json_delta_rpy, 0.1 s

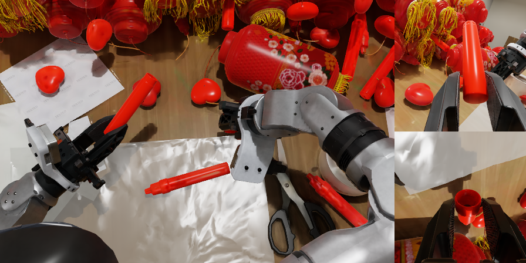R 279 -189 38, 29 30 -91, 22 90 37, 25. L 286 -18 107, 49 -86 15, -84 -42 33, 20. Camera 42 -97 751, 31 -5 -95, -18 -98 -1

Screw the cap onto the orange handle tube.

{"right": {"position": {"x": 1.6, "y": 0.3, "z": 1.1}, "rotation": {"roll": 2.6, "pitch": -1.5, "yaw": -3.0}, "grip": 0.00}, "left": {"grip": 0.00}}
